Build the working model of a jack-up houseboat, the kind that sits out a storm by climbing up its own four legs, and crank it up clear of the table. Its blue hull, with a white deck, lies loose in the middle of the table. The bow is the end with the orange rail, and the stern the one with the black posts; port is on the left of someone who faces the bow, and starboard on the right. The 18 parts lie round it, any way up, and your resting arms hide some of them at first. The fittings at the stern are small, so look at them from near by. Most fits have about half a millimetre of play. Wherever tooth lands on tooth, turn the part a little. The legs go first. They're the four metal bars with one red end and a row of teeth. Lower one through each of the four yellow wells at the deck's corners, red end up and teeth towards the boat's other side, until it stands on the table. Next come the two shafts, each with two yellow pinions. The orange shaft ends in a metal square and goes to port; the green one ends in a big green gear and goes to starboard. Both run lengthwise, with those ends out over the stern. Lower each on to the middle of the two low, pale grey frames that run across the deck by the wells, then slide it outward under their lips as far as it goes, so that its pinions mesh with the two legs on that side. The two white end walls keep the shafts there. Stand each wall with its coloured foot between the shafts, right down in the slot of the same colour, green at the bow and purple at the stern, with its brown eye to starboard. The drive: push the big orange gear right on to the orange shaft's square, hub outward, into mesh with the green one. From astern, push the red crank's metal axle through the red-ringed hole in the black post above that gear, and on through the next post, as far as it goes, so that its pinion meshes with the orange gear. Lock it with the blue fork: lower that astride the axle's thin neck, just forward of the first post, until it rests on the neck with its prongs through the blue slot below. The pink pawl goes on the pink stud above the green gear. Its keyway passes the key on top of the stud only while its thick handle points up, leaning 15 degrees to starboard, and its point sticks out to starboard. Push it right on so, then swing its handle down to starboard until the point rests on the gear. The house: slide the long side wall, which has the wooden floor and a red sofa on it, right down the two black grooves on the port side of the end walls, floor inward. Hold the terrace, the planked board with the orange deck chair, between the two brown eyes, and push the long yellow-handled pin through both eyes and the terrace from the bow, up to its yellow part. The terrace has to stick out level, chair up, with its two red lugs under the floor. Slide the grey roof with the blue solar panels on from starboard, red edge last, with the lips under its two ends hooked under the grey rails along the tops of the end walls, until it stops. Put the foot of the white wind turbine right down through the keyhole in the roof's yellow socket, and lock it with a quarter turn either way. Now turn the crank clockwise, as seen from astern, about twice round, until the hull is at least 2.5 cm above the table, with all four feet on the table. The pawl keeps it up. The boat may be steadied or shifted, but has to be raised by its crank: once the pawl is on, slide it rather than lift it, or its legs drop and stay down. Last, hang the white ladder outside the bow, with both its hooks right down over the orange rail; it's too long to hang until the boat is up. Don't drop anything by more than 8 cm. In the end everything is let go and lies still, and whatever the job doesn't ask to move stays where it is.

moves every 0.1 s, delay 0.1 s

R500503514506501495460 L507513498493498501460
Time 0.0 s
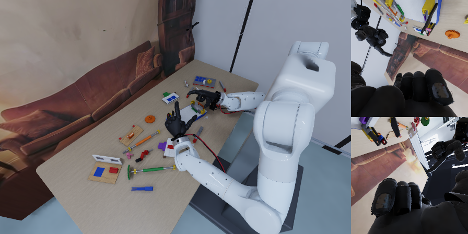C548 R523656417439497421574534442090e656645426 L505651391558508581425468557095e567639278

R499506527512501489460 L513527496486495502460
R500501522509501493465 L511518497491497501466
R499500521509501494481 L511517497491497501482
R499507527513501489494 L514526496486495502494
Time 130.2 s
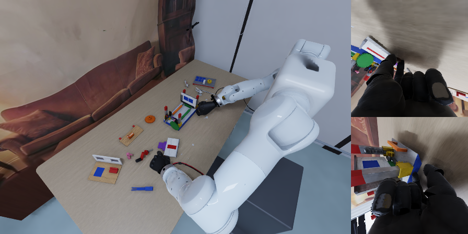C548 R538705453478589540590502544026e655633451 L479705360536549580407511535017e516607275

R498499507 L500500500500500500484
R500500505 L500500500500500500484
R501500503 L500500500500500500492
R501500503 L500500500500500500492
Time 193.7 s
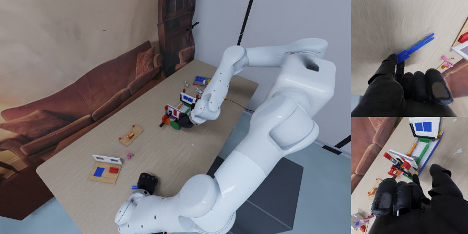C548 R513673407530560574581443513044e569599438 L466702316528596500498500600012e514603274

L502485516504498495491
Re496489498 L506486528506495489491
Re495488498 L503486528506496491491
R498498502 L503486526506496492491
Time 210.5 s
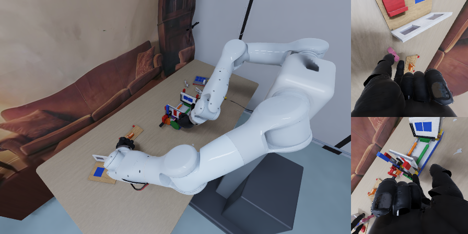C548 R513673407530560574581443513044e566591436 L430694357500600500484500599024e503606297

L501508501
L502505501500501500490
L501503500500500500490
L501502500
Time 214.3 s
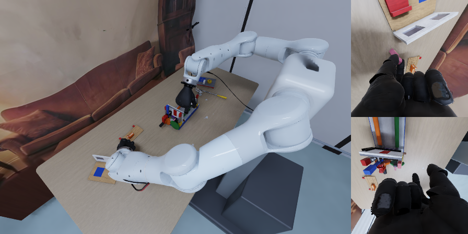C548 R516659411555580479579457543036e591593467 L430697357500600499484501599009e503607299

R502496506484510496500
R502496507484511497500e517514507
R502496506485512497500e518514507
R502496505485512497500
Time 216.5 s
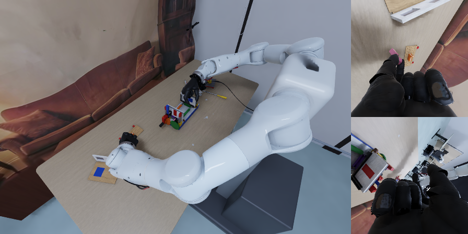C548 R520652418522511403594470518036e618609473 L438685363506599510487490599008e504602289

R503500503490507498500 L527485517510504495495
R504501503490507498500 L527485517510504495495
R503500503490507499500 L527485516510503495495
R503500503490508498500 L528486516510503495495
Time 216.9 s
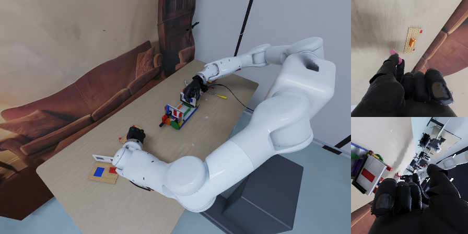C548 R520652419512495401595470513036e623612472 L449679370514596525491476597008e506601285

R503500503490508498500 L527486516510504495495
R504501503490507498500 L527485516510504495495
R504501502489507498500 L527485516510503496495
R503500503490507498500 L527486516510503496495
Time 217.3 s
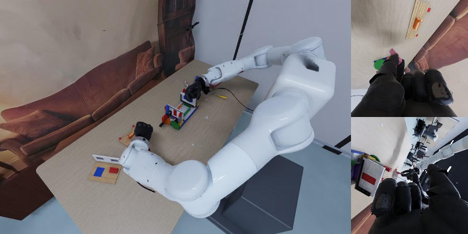C548 R521651420502482402595469508036e626614472 L459673377521591536493464593008e507601282

R504501503490507498500 L528486516510503495495
R503500503490507499500 L527485517510503495495
R504502502490507498500 L527486516509504495495
R503501502490508499500 L527486517510504495495
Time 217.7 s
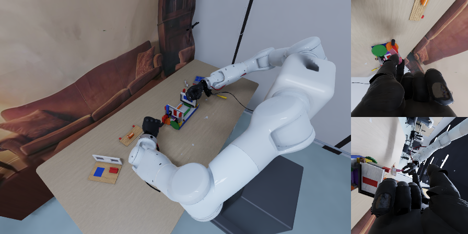C548 R522651421490466407595468502036e631617470 L472667385530582549495450586008e509602281

R503501502490509500500 L528485518510503495495e505510499
R504501502491508500500 L528486517510503495495e505511499
R504502502491508501500 L527485517510503495495
R503502502491509502500 L528485518510504495495
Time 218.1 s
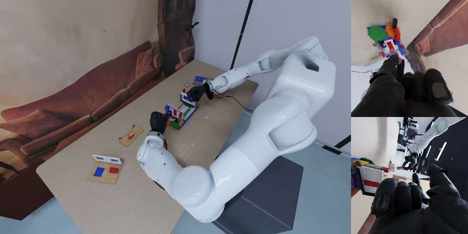C548 R523651422481454413595468495036e634619469 L481661391536573558494440579008e510605281

R503502501491509501500 L528484518510504495495
R503502500491509501500 L528485517510503495495
R503501500491509502500e511513489 L528485517511503495495
R503502500492509502500e510514488 L528486517510504495495
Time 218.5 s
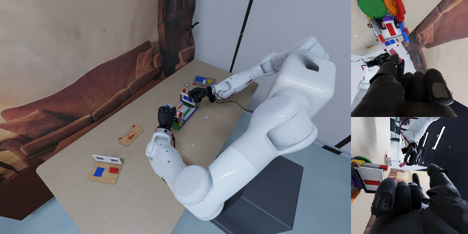C548 R523651423470443423594469486036e638622466 L492655399544561566493429570008e511608283

R502502501491509502500 L527486518510504495495
R502502500491509501500 L527485518510503495495
R502502500491509501500 L528485517510503495495
R503502499492509502500 L528485517510504495495
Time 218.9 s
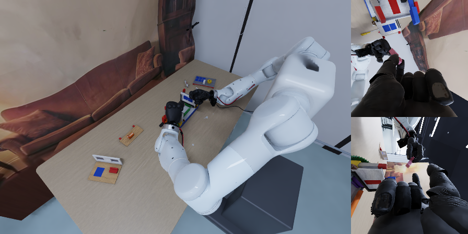C548 R524652424462434436592469477036e641627462 L504649406551547572491420559008e511614287

R502503499492509502500 L526486516510503495495e507519511
R502502499493507501500e508514484 L522488514508502496495e507518510
R502502500495505501500e508512486 L516491510506502497495
R502503502492509502500 L508495505504501498495
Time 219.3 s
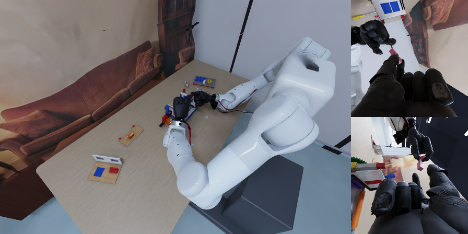C548 R525653425457426449590469469036e643633455 L514643413557534575488413548008e513620291

R502505502488513502500 L502499501
R503509500487513502500
R503510501487513503500
R500503500492509502500e505516473
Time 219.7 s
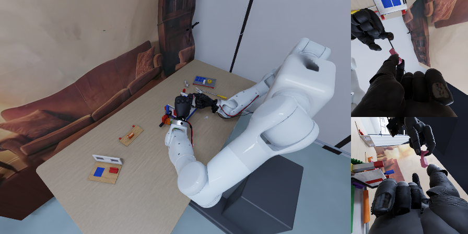C548 R526655426452417472584466458036e644639448 L515643413557532575487413547008e514621292

R497497497497504500500e507510480
R497494501498503500500
R496493499
R496494498498501500500
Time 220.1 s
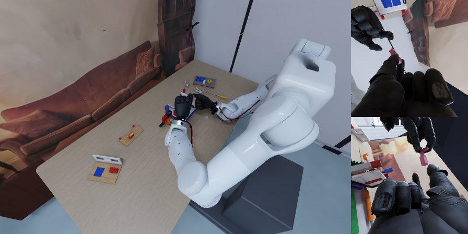C548 R524653425451416477582464456036e645642441 L515643413557532575487413547008e514621292

R496493498498502501500e502505489
R497495498e503506487
R499498499
hold
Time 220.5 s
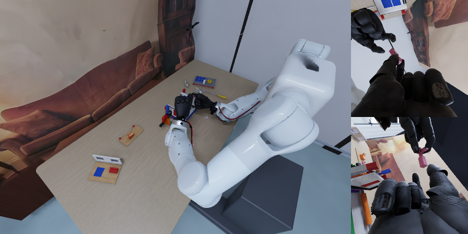C548 R523652425451415479582464454036e645643439 L515643413557532575487413547008e514621292

hold
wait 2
R496494496
R492488493500501501500
R492485495
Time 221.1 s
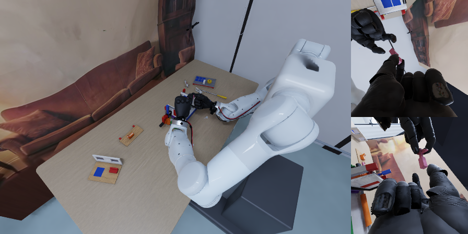C548 R522650424451415479582464455036e645644438 L515643413557532575487413547008e514621292

R493487497
R493488499e499503493
R493487498e499503493
R497493500499501501482
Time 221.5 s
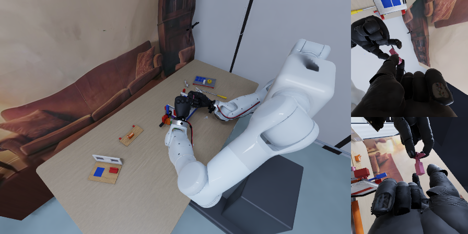C548 R519645422452415479582465454036e644645436 L515643413557532575487413547008e514621292

R500498501500500500482
R500501501500500500494
hold
hold
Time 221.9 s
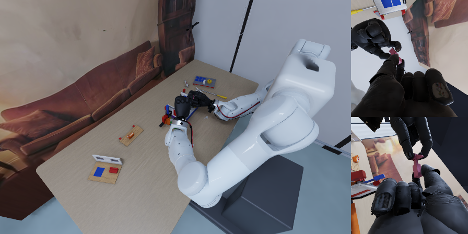C548 R518644422452415480582465454017e644645435 L515643413557532575487413547008e514621292

hold
R500500500500500500484
R500500500500500500484
R500500500500500500491
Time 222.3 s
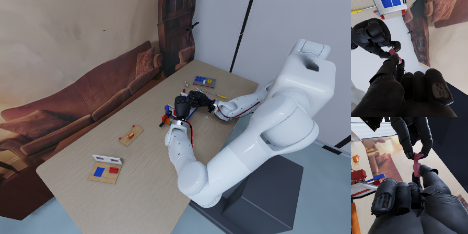C548 R518644422452415480582465454012e644645435 L515643413557532575487413547008e514621292

R500500500500500500491
R500500500500500500491
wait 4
L499500500500500500521
L499500500500500500521
L500500500499500500513
hold
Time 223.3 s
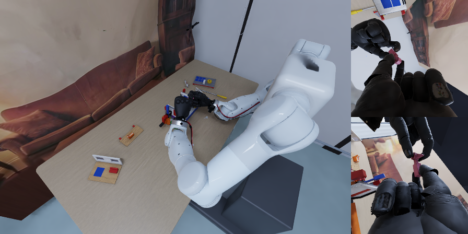C548 R518644422452415480582465454012e644645435 L515643413557532575487413547022e514621292

hold
hold
hold
L495497494
L491495488
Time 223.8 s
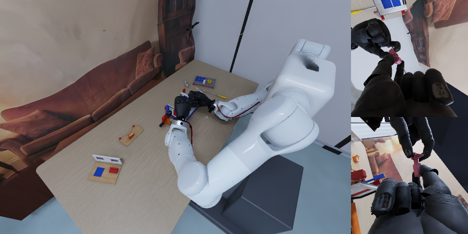C548 R518644422452415480582465454012e644645435 L514642412558533575487413548023e513620291

L489494487
L495496493
L496496495
L496496494
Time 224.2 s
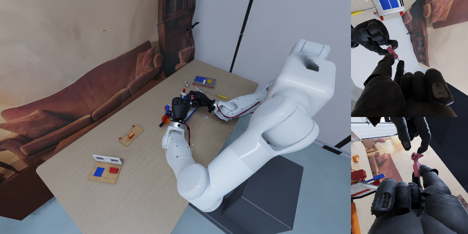C548 R518644422452415480582465454012e644645435 L511641409557533575487413548023e513618288

L494496493
L495497494
L496497495
L496497495
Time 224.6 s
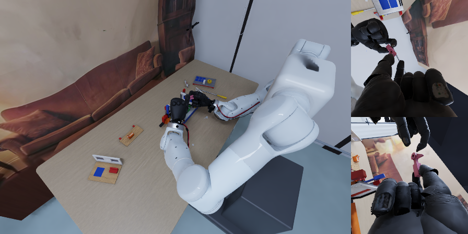C548 R518644422452415480582465454012e644645435 L510640406557533575487413548023e513617287

L496497495e503502496
L497498497e503503498
hold
hold
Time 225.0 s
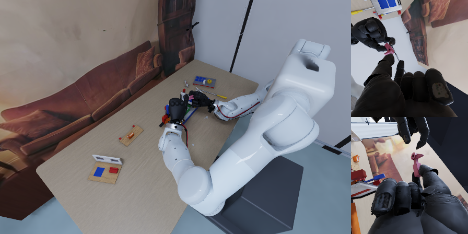C548 R518644422452415480582465454012e644645435 L508639405557532575487413547023e514616286

hold
L498512497498502508505
L494523493496504515505
L490526493496504517500
L490527493496505518500
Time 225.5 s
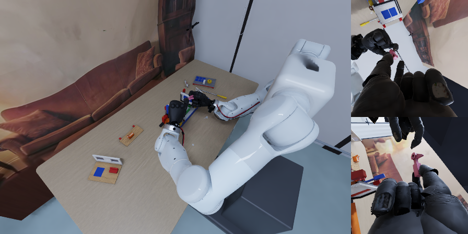C548 R518644422452415480582465454012e644645436 L507646402554546571505414551027e512616287

R496501497507500497491 L491527493496505518500
R492502494515500494491 L490526494495504517500
R490502494517500494491 L491526494495504517500
R490502495517500494491 L491526493496504518500e499502506
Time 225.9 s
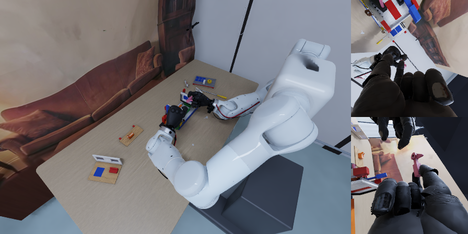C548 R516645419447423466580468449012e644644437 L503658399544564563531423556027e511616290

R490503494517500493491 L491526493496504517500e499502505
R490504494517500494491 L490525494496504517500
R490505493517500494491 L491525493496504518500
R490506493517500493491 L492525493496504517500
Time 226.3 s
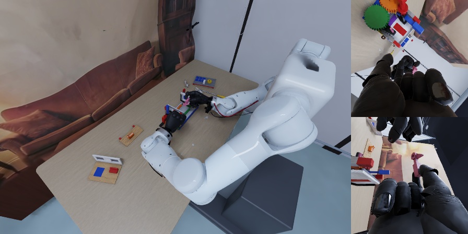C548 R512647417440437450577473442012e642643440 L500668396531576557550436558027e510616292

R490506493517499494491 L492526493496505517500
R490506493517499494491 L492526494496505517500
R490507493517500493491e495499502 L492526494495504517500
R490507491517499494491e494500502 L493526493495504517500
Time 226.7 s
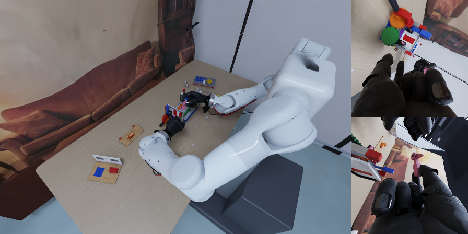C548 R507652414434462435574482436012e639642443 L497681393512586549570458557027e508614294

R489506492517499494491 L493525493496505517500
R489507492517499494491 L493525493496505518500
R490507491517499494491 L492526493496504518500
R489508490517499493491 L494525493496505517500
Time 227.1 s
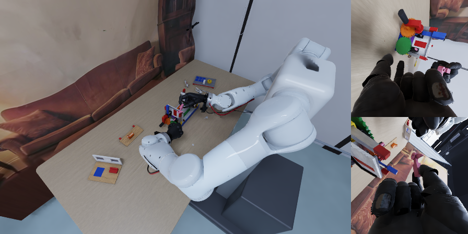C548 R503655412432483428574491433012e636642445 L494691390494590544581479555027e508614294

R489507490517499494491 L497514495497503509500
R489507490517499494491 L500502499
R489509490516499494491
R489509489516499494491
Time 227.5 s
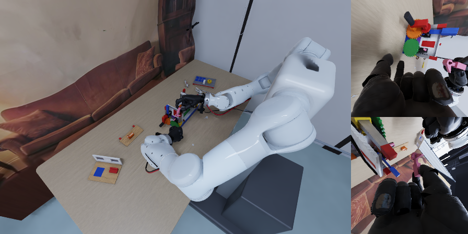C548 R498660408433511427574502432012e630640447 L493696389485590541585490552027e507613294

R489511490517499493491
R489511490517499494491
R489511491517499494491
R489513490517499493491
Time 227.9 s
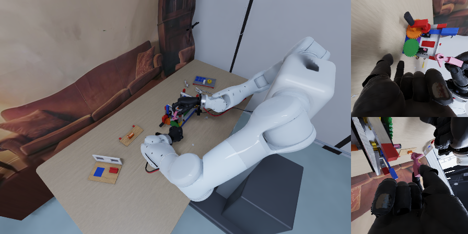C548 R494664405435533432574510434012e622639448 L493696389485590541585491552027e507613294

R489512491517499494491
R489513490517499494491
R490515491516499494491
R492513492514499495491
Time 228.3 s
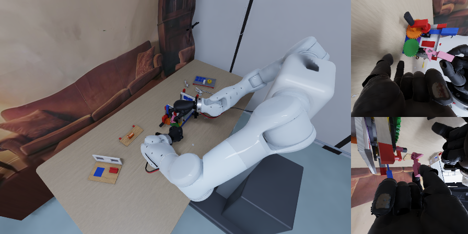C548 R490670401439555443576519438012e613637447 L493696389485590541585491552027e507613294

R493511495511500495491e486500492
R496505497506500497491e495503492
R501502502
R504503506502500499491
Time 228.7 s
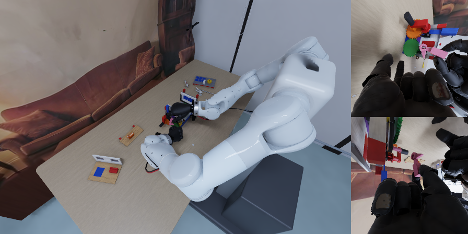C548 R488673400443565450578523441012e607636445 L493696389485590541585491552027e507613294

R504503507
R504502506502500500491
R504502507503500499491
R504502506
